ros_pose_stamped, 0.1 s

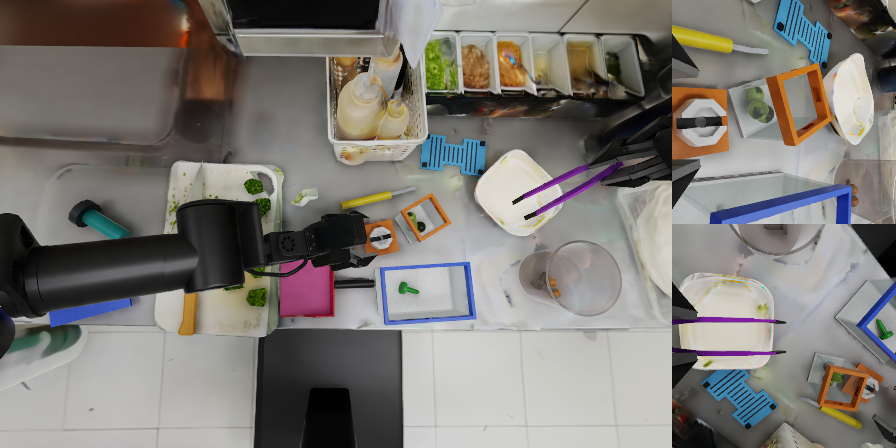R 445 -417 236, -1 32 -95, 71 67 22, 26. L 355 -72 68, 15 -76 -64, -98 -20 0, 62. Camera 293 -6 707, 14 -1 -99, 0 -100 1
right_pose: {position: {x: 0.4452, y: -0.4171, z: 0.2362}, orientation: {x: -0.379, y: -0.911, z: -0.148, w: 0.068}}
right_gripper: {position: 0.0256}
left_pose: {position: {x: 0.3549, y: -0.0718, z: 0.0677}, orientation: {x: 0.701, y: -0.572, z: 0.330, w: 0.270}}
left_gripper: {position: 0.0617}

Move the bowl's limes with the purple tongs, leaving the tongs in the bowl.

right_pose: {position: {x: 0.4451, y: -0.4281, z: 0.2304}, orientation: {x: -0.409, y: -0.896, z: -0.152, w: 0.079}}
right_gripper: {position: 0.0214}
left_pose: {position: {x: 0.3548, y: -0.0717, z: 0.0680}, orientation: {x: 0.701, y: -0.571, z: 0.330, w: 0.270}}
left_gripper: {position: 0.0629}
